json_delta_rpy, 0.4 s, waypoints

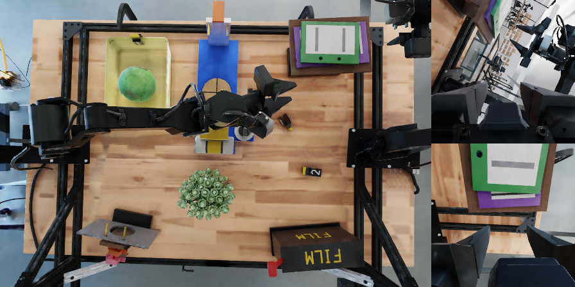R 277 -413 183, 0 3 -100, 100 5 0, 47. L 124 -164 195, 34 -93 -12, 45 5 89, 42. Camera -14 -5 737, 3 2 -100, 2 -100 -2

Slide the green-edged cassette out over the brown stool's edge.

{"right": {"rotation": {"roll": -0.1, "pitch": 0.0, "yaw": -0.1}, "grip": 0.60}, "left": {"position": {"x": 38.7, "y": 6.1, "z": -3.2}, "rotation": {"roll": -0.1, "pitch": -7.7, "yaw": 2.4}}}
